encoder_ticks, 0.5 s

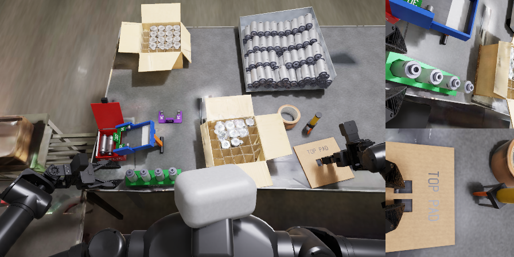R joints 58 -87 -48 -101 -77 55 11, 391 -515 47, 33 9 -94, 25 -97 0, 22. L joints 96 68 70 -119 45 -3 -50, 298 324 121, 27 -72 -64, -94 -34 0, 49. Camera -38 29 1153, 46 2 -89, 1 -100 -1
2704,1055,1497,900,1173,2672,2168,22,3139,2826,2850,694,2556,2016,1477,49

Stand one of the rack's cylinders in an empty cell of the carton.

2704,1055,1497,900,1173,2672,2168,21,3143,2871,2818,689,2550,2023,1539,50
